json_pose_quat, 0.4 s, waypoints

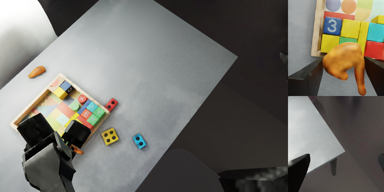R 356 -253 285, 76 -2 -65, -1 -100 2, 86. L 356 386 77, 22 18 -96, 65 -76 0, 48. Camera 222 191 733, 32 -12 -94, -34 -94 0
{"right": {"position": [0.356, -0.253, 0.285], "rotation": [0.009, 0.908, 0.000, 0.420], "gripper": 0.086}, "left": {"position": [0.356, 0.386, 0.077], "rotation": [0.048, -0.928, -0.343, -0.136], "gripper": 0.048}}

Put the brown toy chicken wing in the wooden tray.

{"right": {"position": [0.356, -0.253, 0.286]}, "left": {"position": [0.498, 0.407, 0.066], "rotation": [0.019, -0.981, -0.130, -0.144], "gripper": 0.037}}
